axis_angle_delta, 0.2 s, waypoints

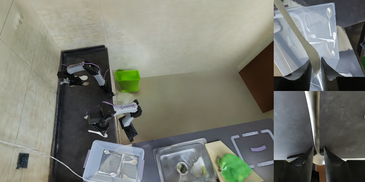R 215 -361 99, -4 1 -100, -35 -94 0, 19. L 190 268 303, 47 16 -87, -70 -53 -48, 16. Camera 81 564 1363, -23 -40 -89, -87 49 0

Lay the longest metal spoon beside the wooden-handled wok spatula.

right position: -0.3 -3.9 0.1; rotation: -0.16 -0.31 -0.94 3.0; gripper: 0.0
left position: 1.3 -3.2 -2.6; rotation: -0.70 0.39 0.60 5.0; gripper: 0.0
